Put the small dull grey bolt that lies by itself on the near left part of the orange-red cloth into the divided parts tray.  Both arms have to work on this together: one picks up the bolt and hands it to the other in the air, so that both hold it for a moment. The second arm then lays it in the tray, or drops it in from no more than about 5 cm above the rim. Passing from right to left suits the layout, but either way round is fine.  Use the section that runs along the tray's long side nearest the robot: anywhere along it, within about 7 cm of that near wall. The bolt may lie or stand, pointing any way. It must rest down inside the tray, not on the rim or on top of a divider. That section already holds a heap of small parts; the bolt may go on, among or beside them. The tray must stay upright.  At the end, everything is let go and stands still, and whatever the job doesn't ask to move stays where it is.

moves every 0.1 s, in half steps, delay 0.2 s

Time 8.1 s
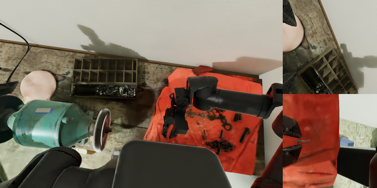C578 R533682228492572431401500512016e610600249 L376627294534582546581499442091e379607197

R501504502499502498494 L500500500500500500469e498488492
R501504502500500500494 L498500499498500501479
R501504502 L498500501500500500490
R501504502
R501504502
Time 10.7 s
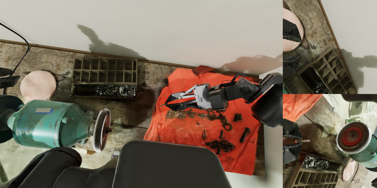C578 R523637268421560491473478594007e633580213 L376627294534582546581499442029e379606196

R492446554505536509494
R491444552505536509494
R492456539504528507494
R494466531505520505494
R498482515502510501494
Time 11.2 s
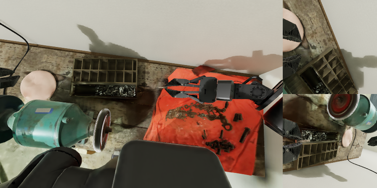C578 R520624282418553520507475597007e634578208 L376627294534582546581499442029e379606196

R499492504
R501496502
hold
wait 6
L505498505501502502500e499496502
L515494517502508508500e494490508
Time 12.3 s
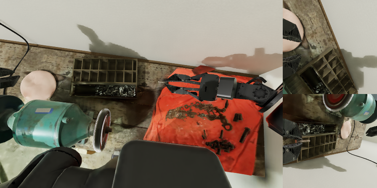C578 R520621285419552526514474595007e634577208 L376627294534582546581499442029e379605196

L532488535506518513500e488480516
L556484553509526516500e484468525
L577482564512532520500e480460534
L604480571514540521500e479454545
L631482572516546521500e481450553
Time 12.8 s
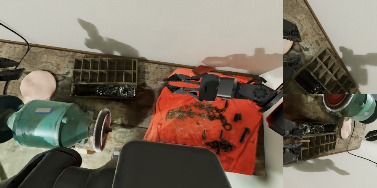C578 R520621285419552526514474595007e634577208 L384623303533582547573510432029e376601200

L661488566517550518500e483446560
L688496553518552512500e487446568
L711502530516554504500e493448572
L727508503514554496500e498452577
L731512475510552491500e505456579
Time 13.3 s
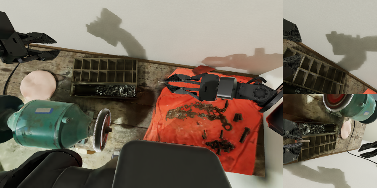C578 R520621285419552526514474595007e634577208 L424618321542578547537532413029e373589214

L726516445505548486500e509460580
L713516422499542482500e515466579
L694514406496536478500e520474573
L669510396492532477500e523480568
L639510394488526480500e523484562
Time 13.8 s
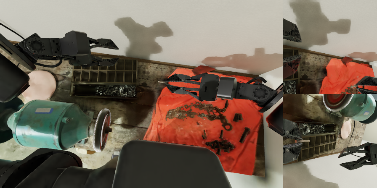C578 R520621285419552526514474595007e634577208 L477619313566568532507537407029e374579232

L611506404487520483500e523490554
L585504417488516487500e521494546
L559504436489510490500e518496535
L535504460493506496500e510498520
L514504482e505500509
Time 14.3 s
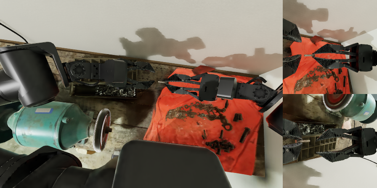C578 R520621285419552526514474595007e634577208 L512618289583554512495529405029e379575247

L504504493
L501504496
L500504494
L501504496
L501504496
L501504496
L501504496
L501504496
L499504498
L499502498
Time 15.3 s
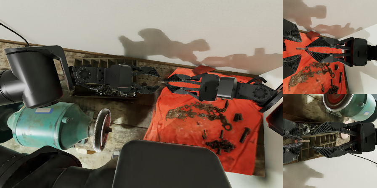C578 R520621285419552526514474595007e634577208 L515618285584554509493527404029e381575250

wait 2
L504506501e503502505
L516516504e512502520
L518518505e513500524
L511512503e508500512
L502504501
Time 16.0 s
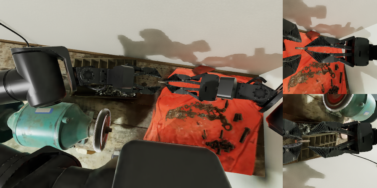C578 R520621285419552526514474595007e634577208 L517620286584554509493527404029e382575251

hold
hold
hold
L501500502500500500471
L501500502502500499471
L501500502502500499480
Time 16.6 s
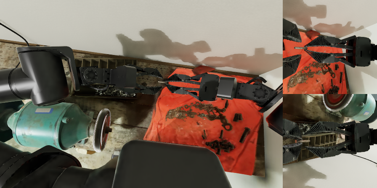C578 R520621285419552526514474595007e634577208 L518621286584554509493527404029e383575253

hold
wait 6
R500500500500500500539
R500500500500500500539
R500500500500500500532
R500500500500500500515
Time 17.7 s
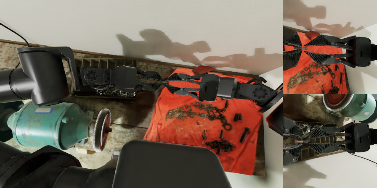C578 R520621285419552526514474595012e634577208 L518621286584554509493528404005e383575253

R500500500500500500505
hold
hold
hold
hold
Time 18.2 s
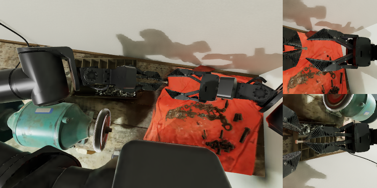C578 R520621285419552526514474595045e634577207 L518621286584554509493528404005e383575253

R530462496
R558426491
R547442506
R520478511
R505500503
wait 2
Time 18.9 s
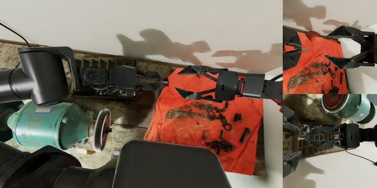C578 R527612284419552526514474596045e635575200 L518621286584554509493528404005e382576252

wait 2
L484520510497498503496e497504495
L444574532487494514496e489512482
L387640551477490529496e483522469
L340690545469486539496e478528458
L317704514463484541496e477528452
L329680480462488535496e482524455
L383616472473492524496e488516470
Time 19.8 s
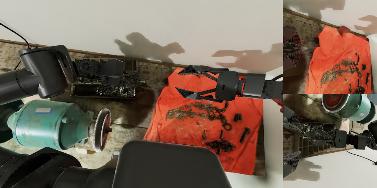C578 R527612284419552526514474595045e635575200 L497646294572569505493514401005e379579247

L450548484488496509496e494506487
L491510496
hold
L501498504
L501498504
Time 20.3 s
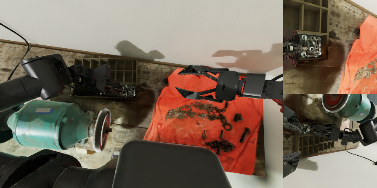C578 R527612284419552526514474595045e635575200 L473672289559581494498494400005e377583241

hold
hold
L501498502502500499514
L501498502502500499514
L500500500500500500511
L500500500500500500505
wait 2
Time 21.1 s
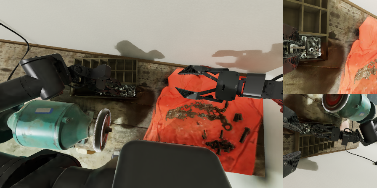C578 R527612284419552526514474595045e635575200 L473671290559581495498494400017e377583241

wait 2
L500476500
L501454502
L502426508
L502410508
L503420512
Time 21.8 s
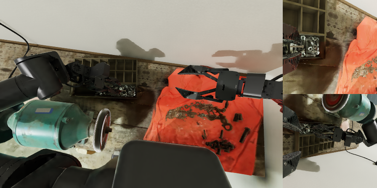C578 R527612284419552526514474595045e635575200 L472666289559581494498493400018e376582240

L503440510
L501470504
L501488502
hold
hold
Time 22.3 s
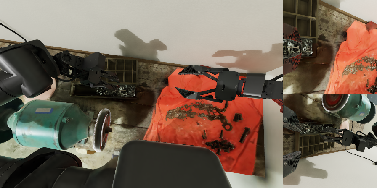C578 R527612284419552526514474595045e635575200 L473652291559581495498495400018e375580238

hold
hold
hold
hold
hold
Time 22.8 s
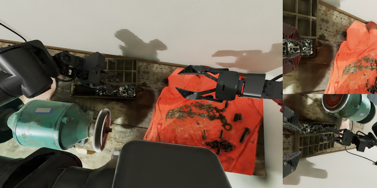C578 R527612284419552526514474595045e635575200 L473651291559581495498495400018e375580238

hold
hold
hold
hold
hold
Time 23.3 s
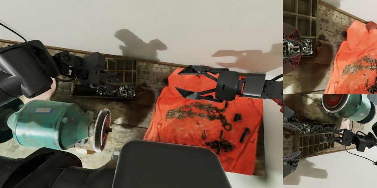C578 R527612284419552526514474595045e635575200 L473651291559581495498495400018e375580238

done
